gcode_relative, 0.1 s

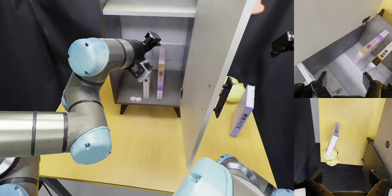R 377 -417 580, 49 -1 -87, 0 100 -1, 87. L 445 -4 551, 79 -42 -44, -7 66 -75, 70. Camera -116 -4 908, 69 1 -73, 2 -100 0

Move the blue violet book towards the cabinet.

T2 G91 G1 X0.4 Y0.1 Z-0.2 A0.0 B0.0 C0.0 S69.9
